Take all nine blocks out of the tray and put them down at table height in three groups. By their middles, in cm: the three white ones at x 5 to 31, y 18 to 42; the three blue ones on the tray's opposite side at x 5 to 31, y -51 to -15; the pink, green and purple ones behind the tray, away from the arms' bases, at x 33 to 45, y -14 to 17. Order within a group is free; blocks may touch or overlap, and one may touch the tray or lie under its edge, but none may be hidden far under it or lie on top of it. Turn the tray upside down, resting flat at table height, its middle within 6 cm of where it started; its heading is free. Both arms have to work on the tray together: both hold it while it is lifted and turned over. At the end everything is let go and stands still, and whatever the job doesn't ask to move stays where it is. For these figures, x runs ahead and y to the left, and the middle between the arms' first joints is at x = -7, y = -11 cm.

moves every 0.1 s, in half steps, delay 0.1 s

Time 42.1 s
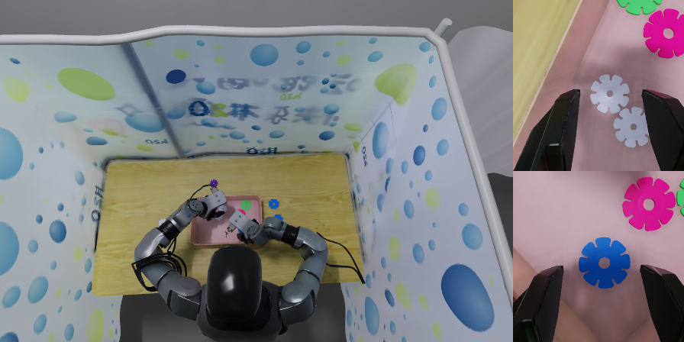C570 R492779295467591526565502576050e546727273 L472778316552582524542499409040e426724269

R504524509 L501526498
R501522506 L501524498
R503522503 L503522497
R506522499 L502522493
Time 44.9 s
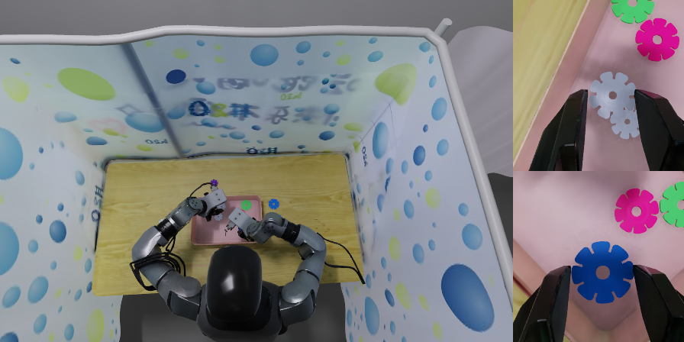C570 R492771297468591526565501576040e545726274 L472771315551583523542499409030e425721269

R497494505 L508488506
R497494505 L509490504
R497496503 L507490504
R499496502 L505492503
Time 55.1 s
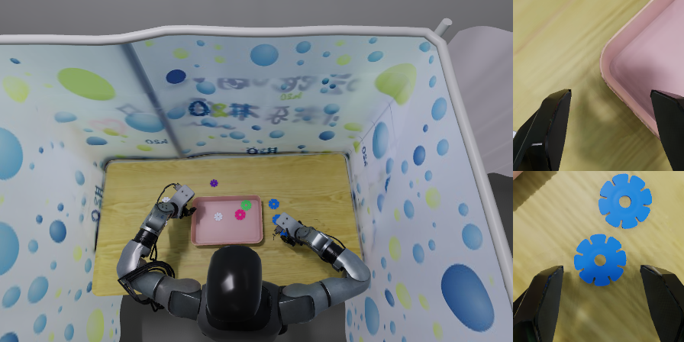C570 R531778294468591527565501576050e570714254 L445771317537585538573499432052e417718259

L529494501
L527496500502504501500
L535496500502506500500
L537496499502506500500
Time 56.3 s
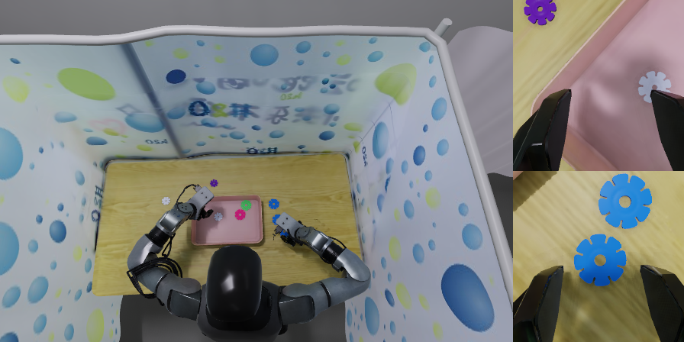C570 R531778294468591527565501576050e570714254 L461770315538586535568500427052e422724264

L540498494500506500500
L539498492500506500500
L540498494500506500500
L534498496
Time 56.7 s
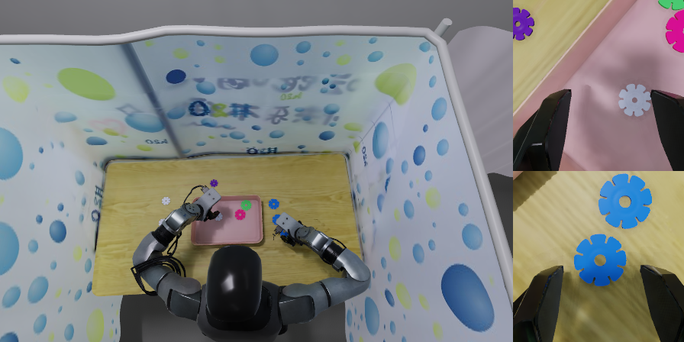C570 R531778294468591527565501576050e570714254 L467770314538586534566501425052e424725266

L534496496500506500500
L536496495500506500500
L540496496500508498500
L540498494500508500500
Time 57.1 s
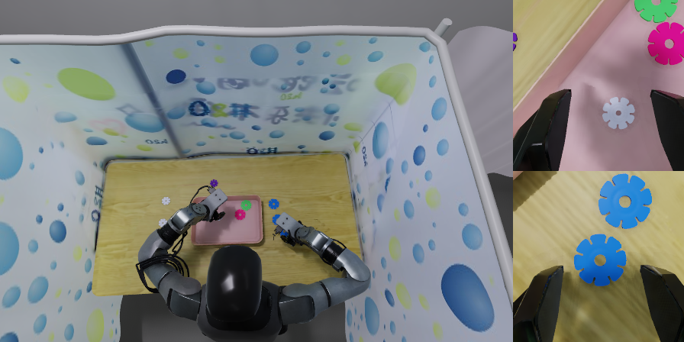C570 R531778294468591527565501576050e570714254 L472770313539586532564500423052e427727269

L538498495500506500500
L537500493
L533498494500506500500
L533494498
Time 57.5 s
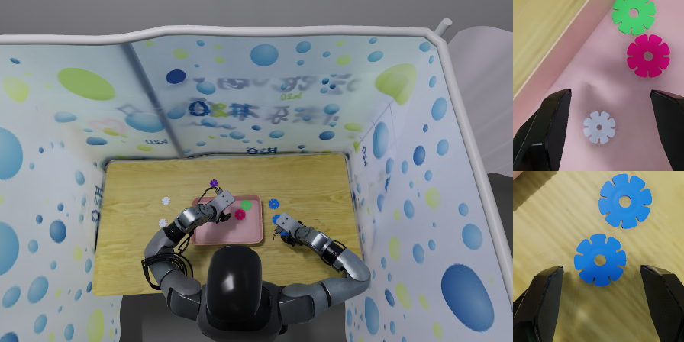C570 R531778294468591527565501576050e570714254 L477770312539587531562500421052e431729271

L523494500
L524498496e507492511
L524496498502504500500e505488513
L530498495500506498500
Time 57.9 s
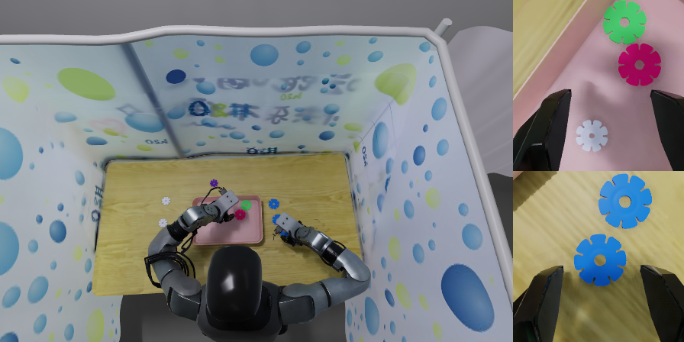C570 R531778294468591527565501576050e570714254 L480770312539587531561501421052e433729272

L526500496
L526498496
L524496496500504498500
L522496497
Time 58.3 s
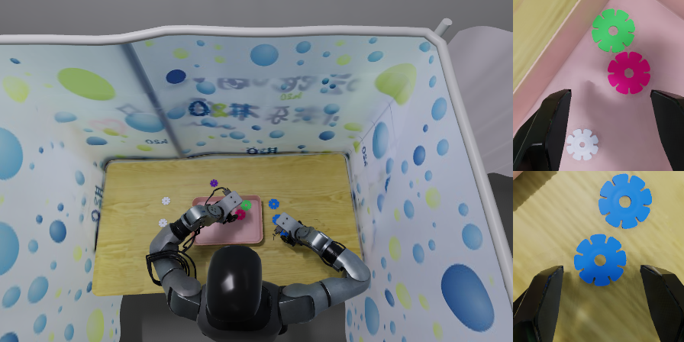C570 R531778294468591527565501576050e570714254 L483770311539587530560500420052e434728274

L520496499
L520496499502504500500e505488511
L518496500e503484512
L520498497
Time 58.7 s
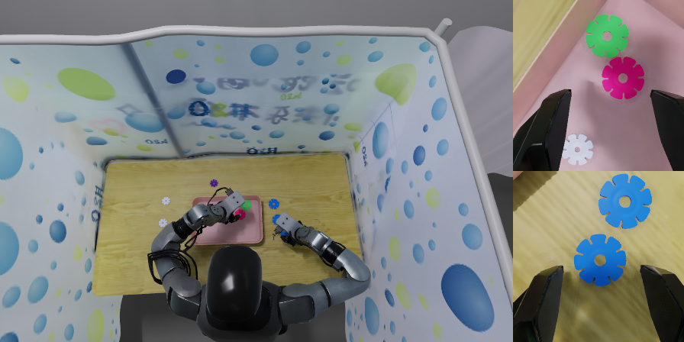C570 R531778294468591527565501576050e570714254 L485770311539587530559501419052e435728275

L517500496500504498500
L516496500
L520496499
L520496497
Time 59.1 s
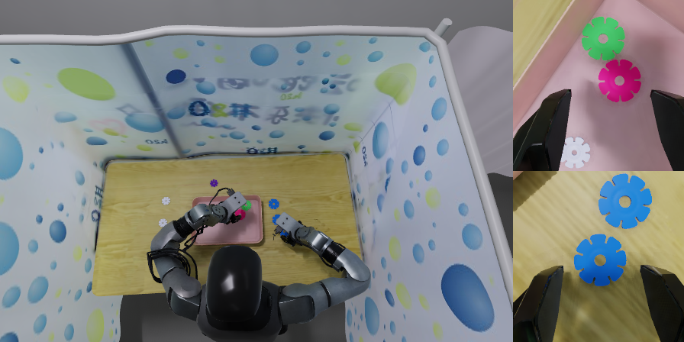C570 R531778294468591527565501576050e570714254 L486770311539587529559501419052e435727275

L518496498
L518496498500504498500
L520494499e507490511
L518496500e507488511
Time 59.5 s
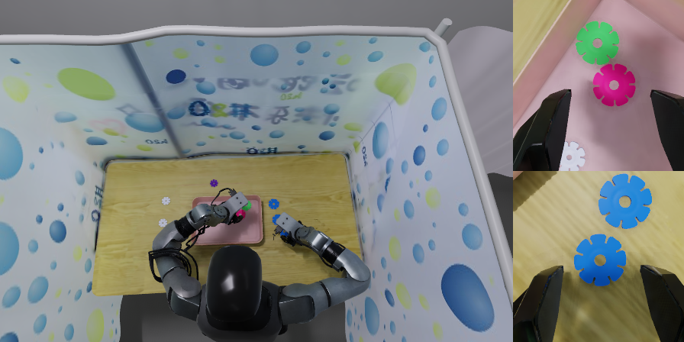C570 R531778294468591527565501576050e570714254 L487770311539588529558500419052e436727276

L518498498
L512498497
L510496500
L510494500
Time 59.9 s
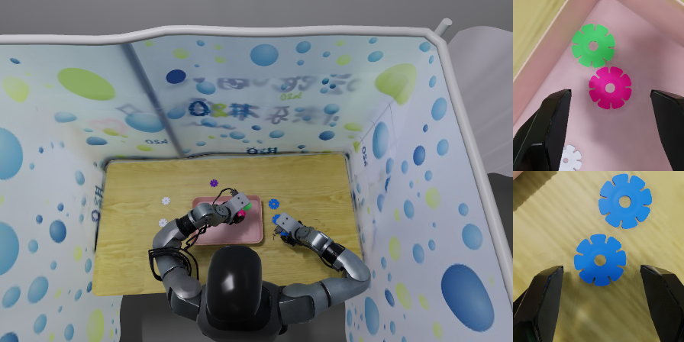C570 R531778294468591527565501576050e570714254 L488770310539588528558500419052e436726277

L511494501
L511494501
L508496500
L506498500
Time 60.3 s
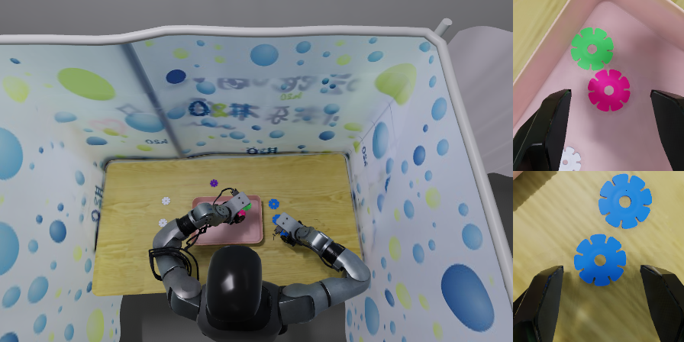C570 R531778294468591527565501576050e570714254 L489770311540587528558500419052e437726277

L504498499
hold
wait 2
L500512500
L500524500
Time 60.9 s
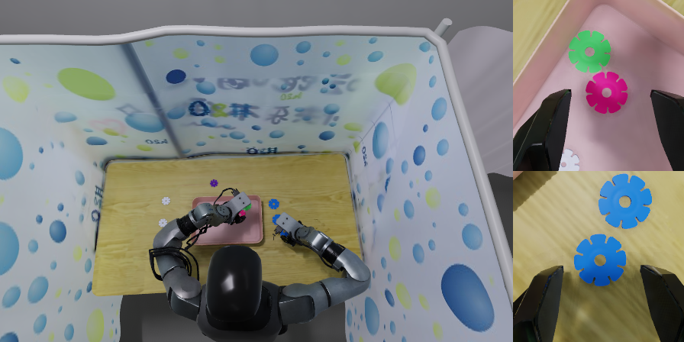C570 R531778294468591527565501576050e570714254 L490770310541587528557500418052e437726277

L498534499
L496536501
L496536501
L496536501
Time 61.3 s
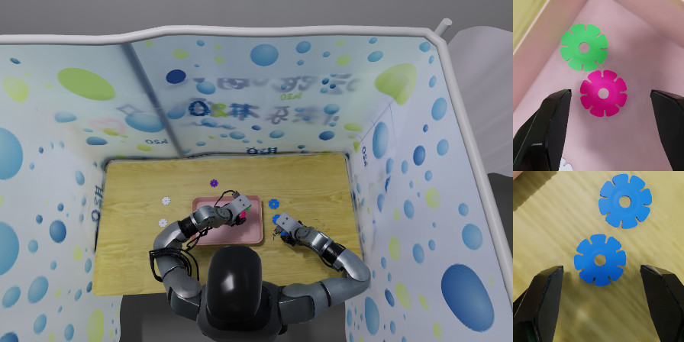C570 R531778294468591527565501576050e570714254 L490775310541587528557499418052e437728276

L496536501
L496536501
L496526501
L496516501
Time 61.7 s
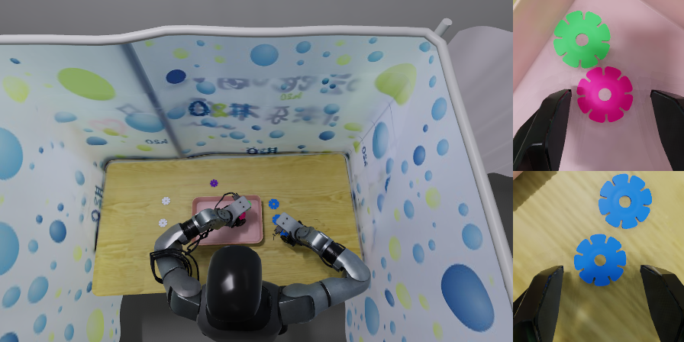C570 R531778294468591527565501576050e570714254 L490781310541587528558499418052e437730275

L498514500
L498520499
L495520495
L490520494
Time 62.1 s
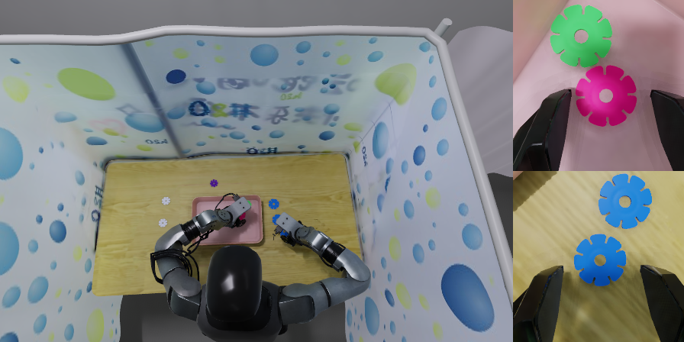C570 R531778294468591527565501576050e570714254 L490783310541587528558499418052e437731274

L492514494
L490514492
L489514490497502505481
L489512490497502505481
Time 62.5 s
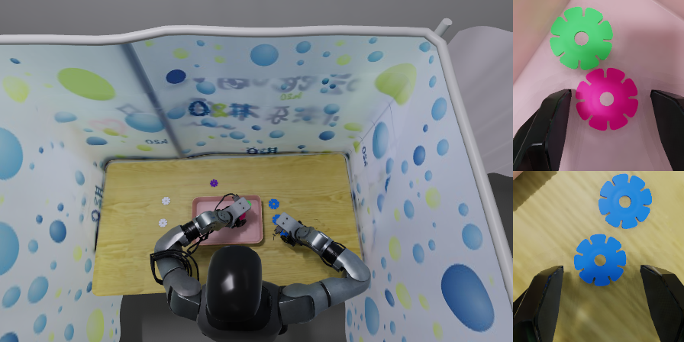C570 R531778294468591527565501576050e570714254 L490783310542586529557500418044e437731274

L489514490497502505490
L487514491497500505494
L490512492497500505494
L490510492497500505494
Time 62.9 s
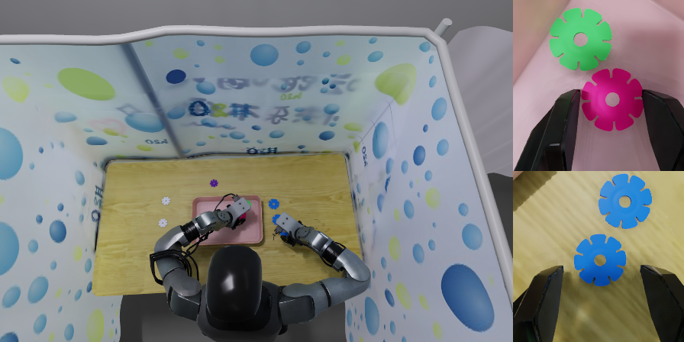C570 R531778294468591527565501576050e570714254 L490783310543585530557500418040e437731274

L495500497497500505504
L500488502
L503484503
L503474505
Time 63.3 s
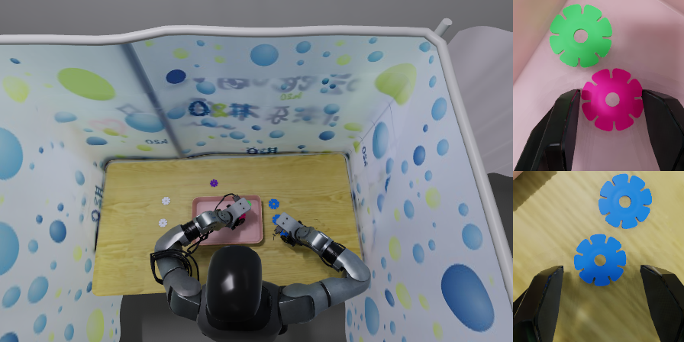C570 R531778294468591527565501576050e570714254 L489783310539588528556501417040e437731274

L506464507
L510454508502498493500
L518444514506498490500
L518442516506500490500
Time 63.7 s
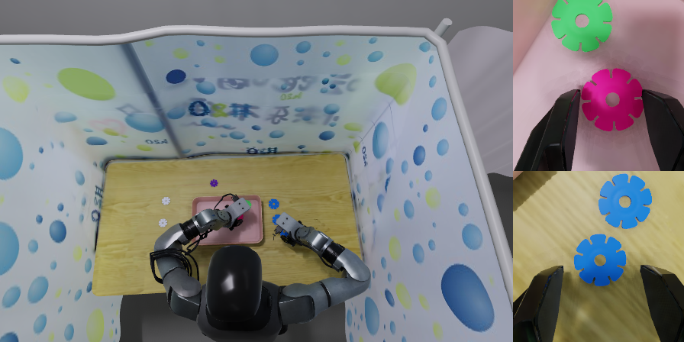C570 R531778294468591527565501576050e570714254 L488780308537589526557501418040e437729275

L516442515506500490500
L516442515506500490500e504490509
L517446512506500490500e504492509
L518458514506498490500
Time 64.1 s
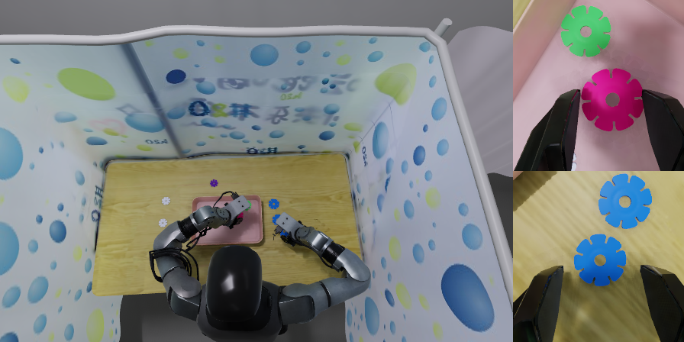C570 R531778294468591527565501576050e570714254 L487774309537589526557501418040e437728276

L517470510504500491500
L518474514506500492500
L518476514506500492500
L517478512506500490500
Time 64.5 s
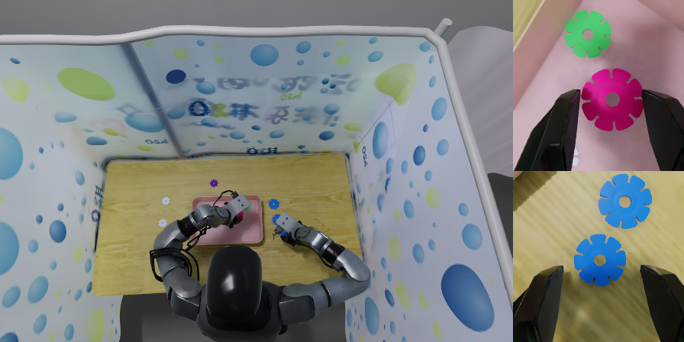C570 R531778294468591527565501576050e570714254 L487773309537589526556501417040e437727276

L519478512506498490500
L517480510504498491500
L510486508
L505494505
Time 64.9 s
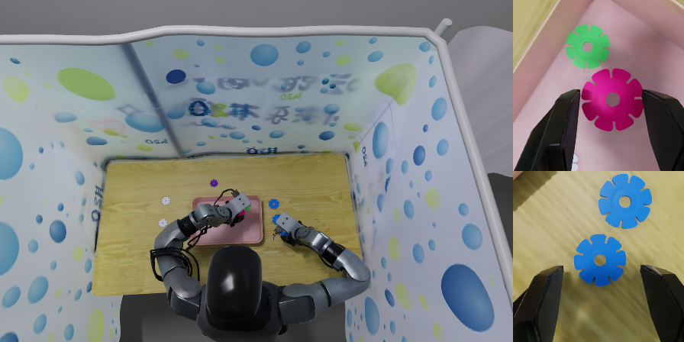C570 R531778294468591527565501576050e570714254 L489770310540587528557500418040e437727277

hold
hold
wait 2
L495500512500494502490
L491500523502488501490
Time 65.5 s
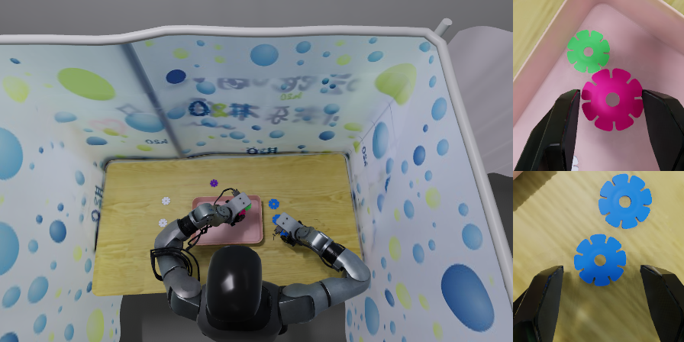C570 R531778294468591527565501576050e570714254 L490770311540587528558500418040e438727277

L487502530500484502490
L485502532500484500490
L486500534500482500490
L488500528500486500490
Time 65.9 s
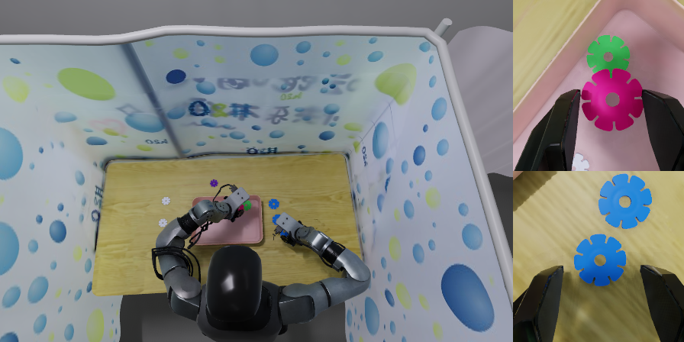C570 R531778294468591527565501576050e570714254 L488770316537587531565499424040e439727278

L488500528500486500490
L487502530502484501490
L486502534502482501490
L484500537502482501490
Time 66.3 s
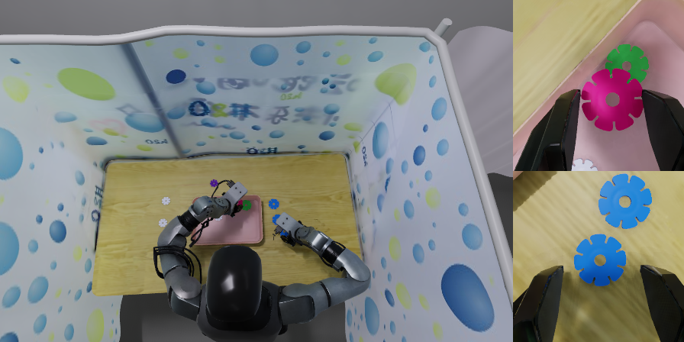C570 R531778294468591527565501576050e570714254 L487770320535587534572498430040e440726279

L483500537502482501490
L485500531503486503490
L485502531501486504490
L485500532500484502490
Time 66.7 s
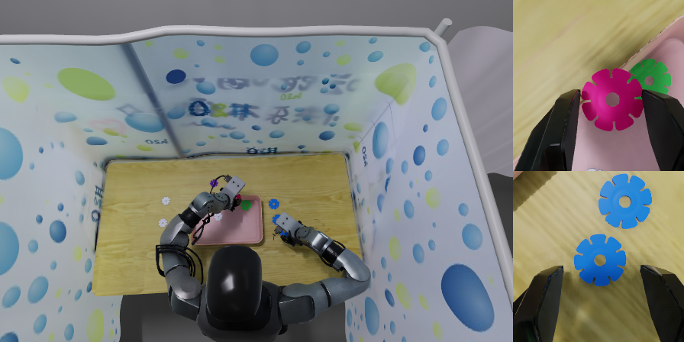C570 R531778294468591527565501576050e570714254 L485770326531587537578499437040e442726280

L484502535500482502490
L484502535502482501490
L482502535503482503490
L484502529503486503490
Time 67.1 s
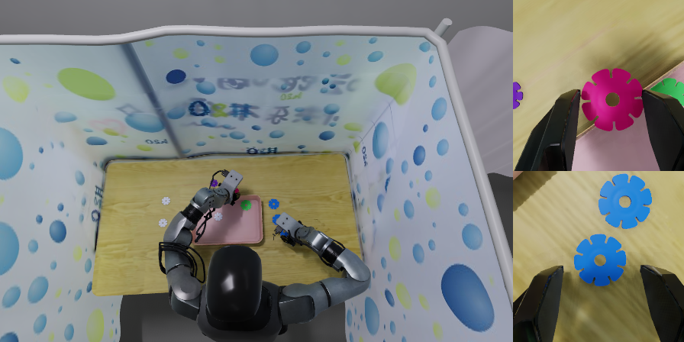C570 R531778294468591527565501576050e570714254 L483771331527587541584499446040e445725281

L484506527500488502490
L484512529500488502490
L485516531501486504490
L484518527501486506490
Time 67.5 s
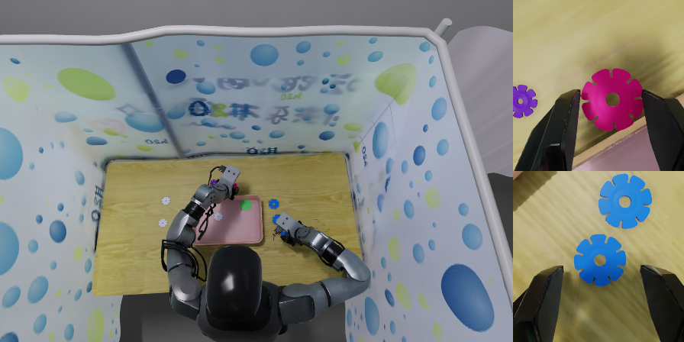C570 R531778294468591527565501576050e570714254 L481772336525587542588498453040e447724282

L484520525501488504490
L484524525503488503490
L483526523503490505490
L485524522501490506490
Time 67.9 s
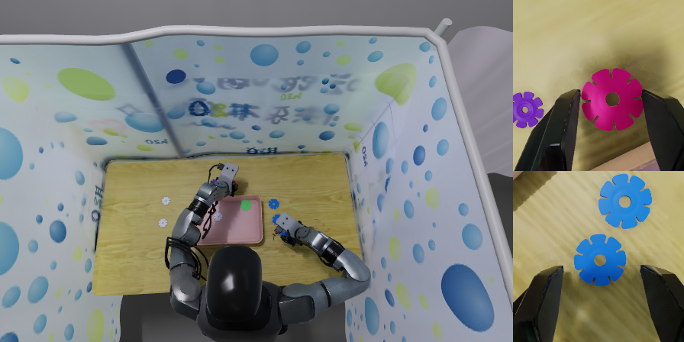C570 R531778294468591527565501576050e570714254 L480776340521587544592498460040e451723283

L484520520501492506490
L484518518501492506490
L484516516501494506490
L486514512501496506490
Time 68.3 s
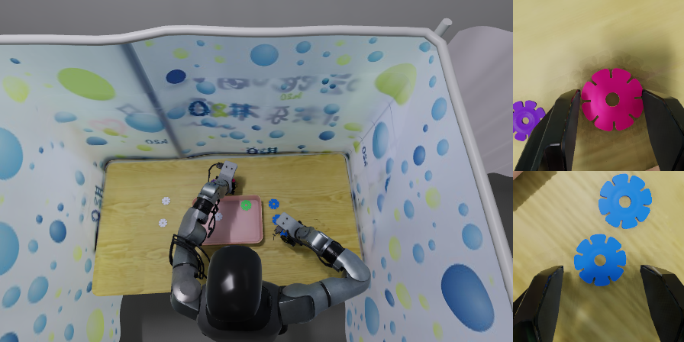C570 R531778294468591527565501576050e570714254 L479779342519587545594497465040e456723284

L485514508502498508490
L487512505502500508504
L491510504503502505500
L491508504503502505500
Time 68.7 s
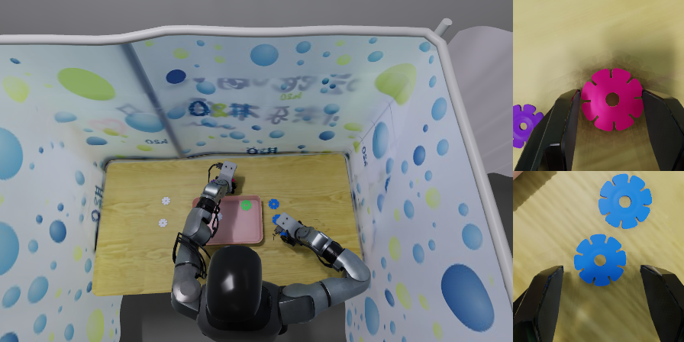C570 R531778294468591527565501576050e570714254 L478782343518587545594498467040e459722284

L493508504503504505500
L488508503502502508514
L492504502501502506511
L493500504501502506506
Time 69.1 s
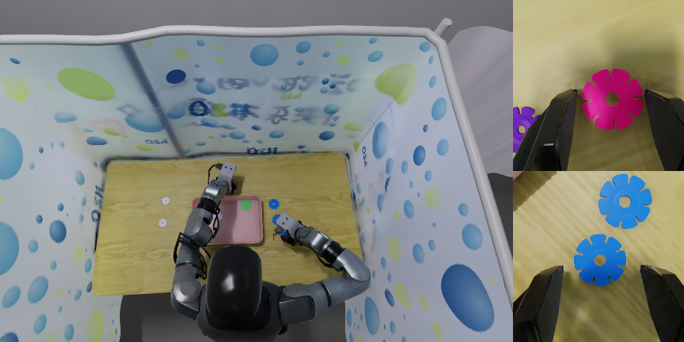C570 R531778294468591527565501576050e570714254 L478783343518587546594498467050e460722284

L493498504501504506500
L491498504502502508500
L492498502502502508500
L495486503
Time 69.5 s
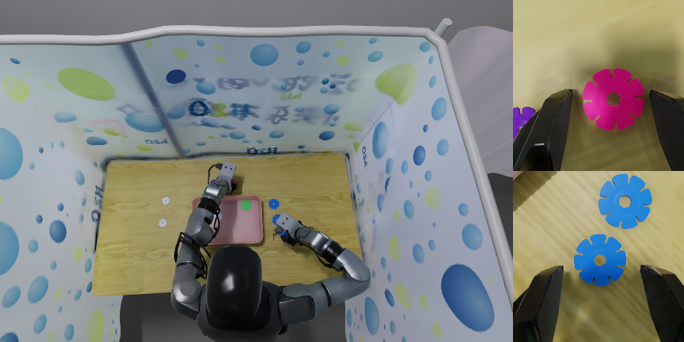C570 R531778294468591527565501576050e570714254 L478783343517587546594499466050e460722284

L498474500
L498470499
L505472497
L507486494
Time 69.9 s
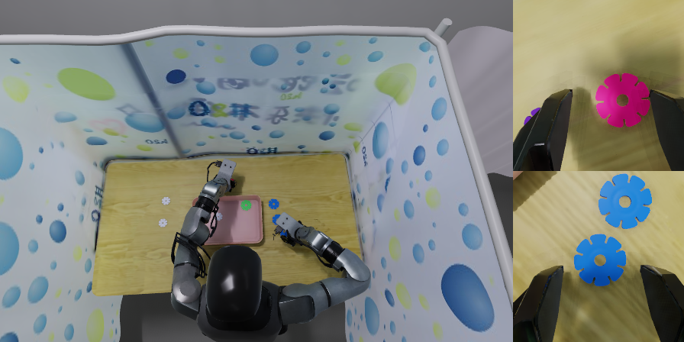C570 R531778294468591527565501576050e570714254 L477778344515587547594503465050e457721285

L503492497
L503498497
hold
hold
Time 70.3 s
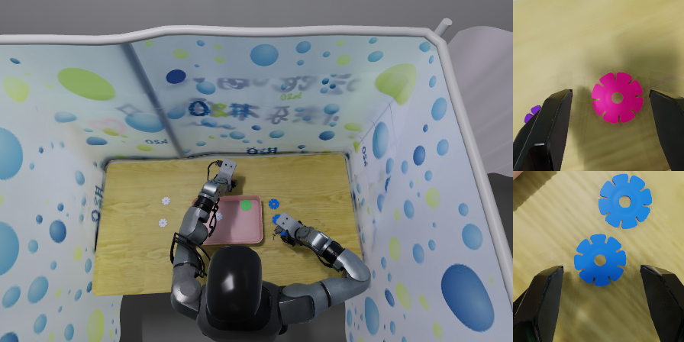C570 R531778294468591527565501576050e570714254 L477777344515587547594503465050e456721285

hold
hold
hold
hold
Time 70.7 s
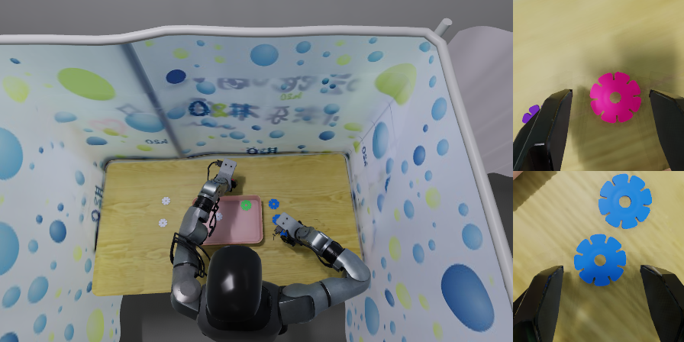C570 R531778294468591527565501576050e570714254 L478777344516587546594501465050e456721285

L504496491
L512490483
L521482478
L527478477
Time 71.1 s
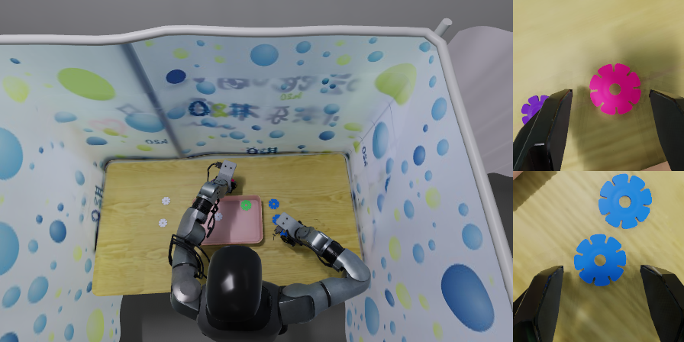C570 R531778294468591527565501576050e570714254 L478777341515588546594502466050e453723284

L525478477
L525480477
L523480478
L521480478
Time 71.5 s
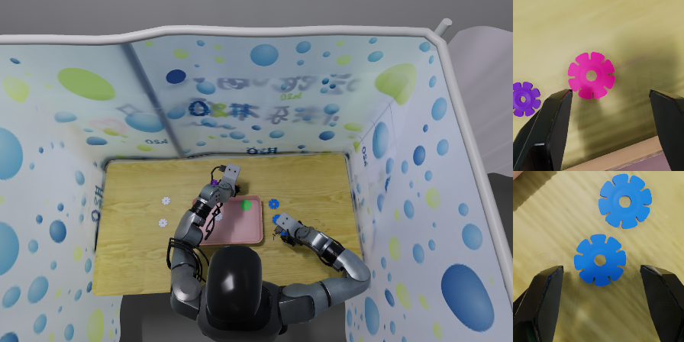C570 R531778294468591527565501576050e570714254 L482774337515588546594502466050e451726282

L521482478
L523486476
L526488473
L530488472
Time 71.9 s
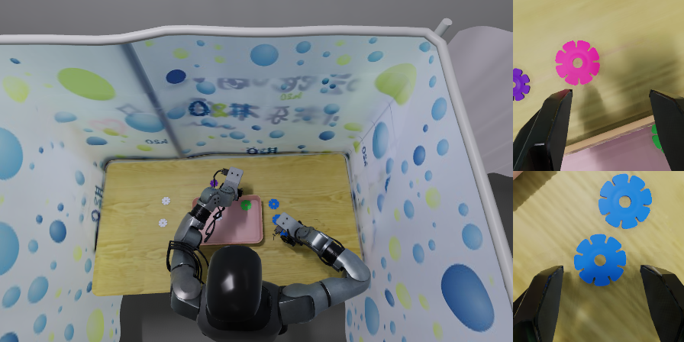C570 R531778294468591527565501576050e570714254 L484772333514588546594503466050e451729281

L527488475
L525490477
L524492480
L519494485
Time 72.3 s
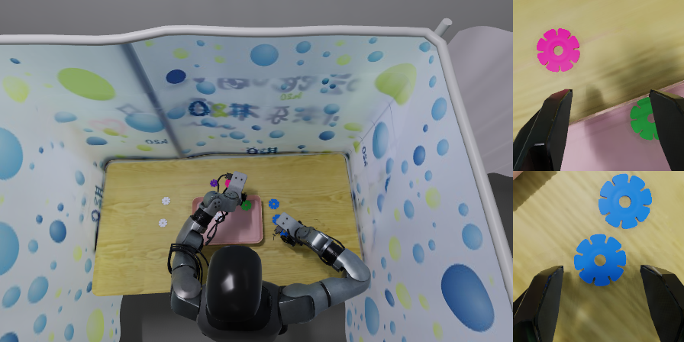C570 R531778294468591527565501576050e570714254 L488771329515587546594502466050e451731279

L517494485
L517496485
L518496483
L517496485
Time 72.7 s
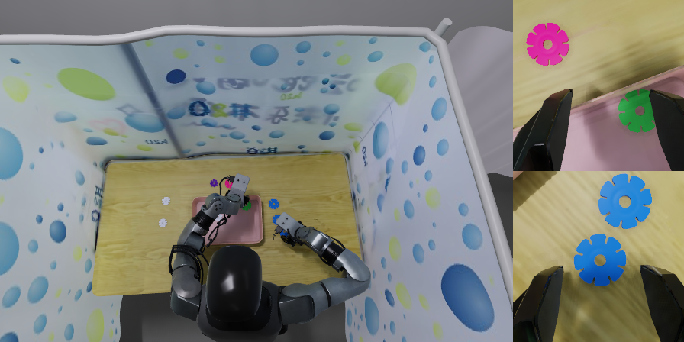C570 R531778294468591527565501576050e570714254 L489770326515587547594502466050e452733278

L517496485
L515496486
L515498486
L516498488
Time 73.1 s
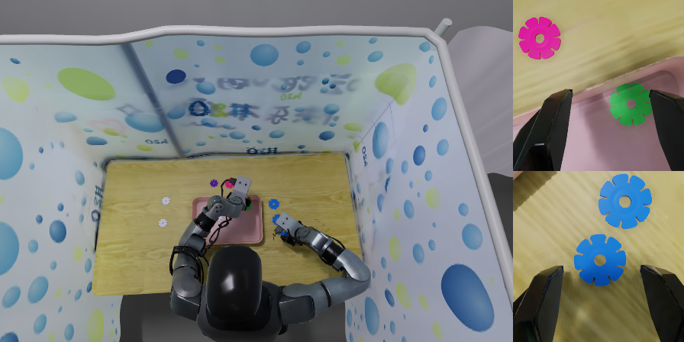C570 R531778294468591527565501576050e570714254 L491770324515587547594503466050e453734277

L514498490
L512498491
L512498491
L514498490
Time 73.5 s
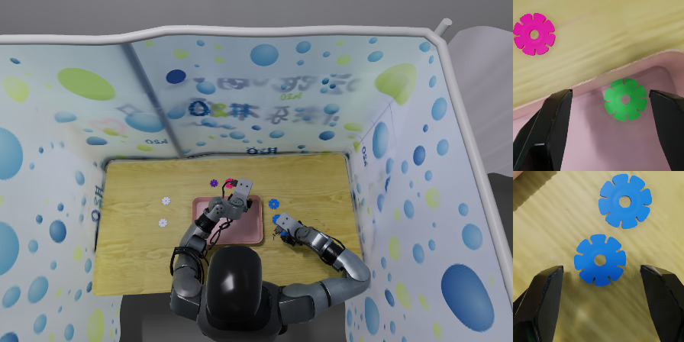C570 R531778294468591527565501576050e570714254 L491770323514587547594503466050e453735277

L513496493e513512493
L513496493
L509498494
L503498495
